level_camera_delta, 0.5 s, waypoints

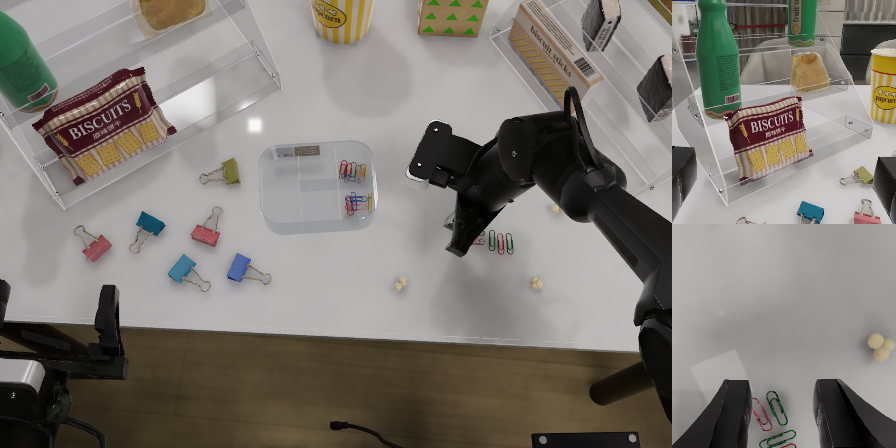R 155 795 330, -17 98 12, 43 -3 90, 29. L -277 672 183, 5 3 100, 100 6 -5, 90. Camera 850, 0 93 36, 100 0 0

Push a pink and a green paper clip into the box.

R518510485497472500501 L500500500500500500500
